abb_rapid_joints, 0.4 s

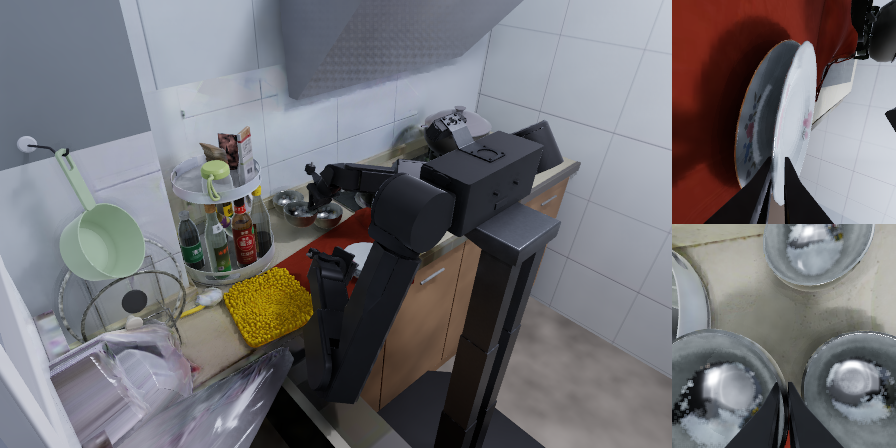R joints -52 6 60 -72 -59 -49 56, 577 9 95, 46 25 -85, 6 -97 -25, 6. L joints 0 -29 -25 112 91 25 -55, 295 70 52, 16 -86 -49, 6 -49 87, 9. Camera -441 762 890, 63 -53 -56, -64 -76 0
T_ROB_R: MoveAbsJ [-51.5,6.5,59.6,-72.2,-59.2,-48.9,56.4], vmax, fine, tool0;
T_ROB_R: g_MoveTo 6.1;
T_ROB_L: MoveAbsJ [-0.4,-28.6,-25.2,111.9,90.7,24.9,-55.1], vmax, fine, tool0;
T_ROB_L: g_MoveTo 8.7;

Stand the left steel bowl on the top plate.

T_ROB_R: MoveAbsJ [-48.8,11.8,63.2,-86.3,-56.5,-54.1,60.1], vmax, fine, tool0;
T_ROB_R: g_MoveTo 0.0;
T_ROB_L: MoveAbsJ [3.5,-29.6,-29.7,116.6,85.3,37.2,-56.0], vmax, fine, tool0;
T_ROB_L: g_MoveTo 18.6;
